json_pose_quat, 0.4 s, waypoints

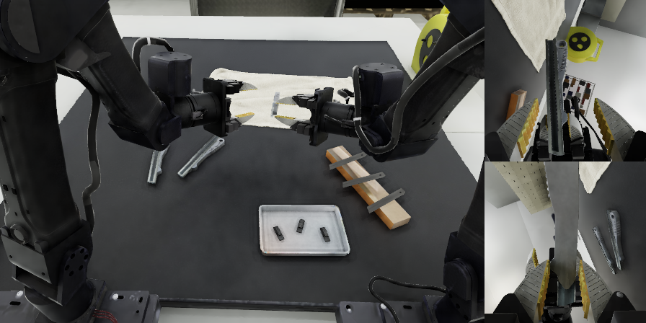R 367 -37 133, 48 86 -19, -37 0 -93, 24. L 383 30 140, 61 -75 -24, 34 -2 94, 49. Camera -185 19 509, 73 3 -69, 4 -100 0
{"right": {"position": [0.367, -0.037, 0.133], "rotation": [0.633, -0.704, 0.315, -0.057], "gripper": 0.024}, "left": {"position": [0.383, 0.030, 0.140], "rotation": [0.603, 0.702, 0.354, 0.132], "gripper": 0.049}}

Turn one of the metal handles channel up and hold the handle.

{"right": {"position": [0.366, -0.037, 0.140], "rotation": [0.640, -0.703, 0.306, -0.055], "gripper": 0.000}, "left": {"position": [0.378, 0.029, 0.134], "rotation": [0.603, 0.706, 0.353, 0.120], "gripper": 0.048}}
